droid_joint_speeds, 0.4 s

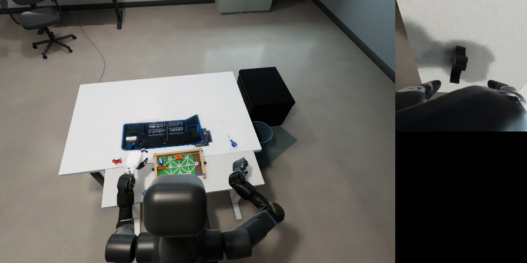R joints -30 -46 39 -17 -85 26 71, 433 -357 72, 8 -37 -93, 98 19 0, 59, tips -34 78 169, -36 154 179, -33 94 115, -52 94 112, -70 99 108. L joints -18 15 9 -12 58 -4 -28, 501 215 146, 57 -49 -66, 77 4 63, 29, tips 3 90 164, 5 143 177, 14 99 111, 32 102 111, 50 107 111. Camera -87 -48 1237, 57 -3 -82, -3 -100 2

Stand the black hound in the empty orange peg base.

[0.12, 0.09, -0.19, 0.06, -0.03, -0.12, -0.08, 0.25, 0.000, 0.000, 0.000, 0.000, 0.000, 0.000, 0.000, 0.000, 0.000, 0.000, 0.000, 0.000, 0.000, 0.000, 0.000, 0.00, 0.00, 0.00, 0.00, 0.00, 0.00, 0.00, 0.61, 0.000, 0.000, 0.000, 0.000, 0.000, 0.000, 0.000, 0.000, 0.000, 0.000, 0.000, 0.000, 0.000, 0.000, 0.000]
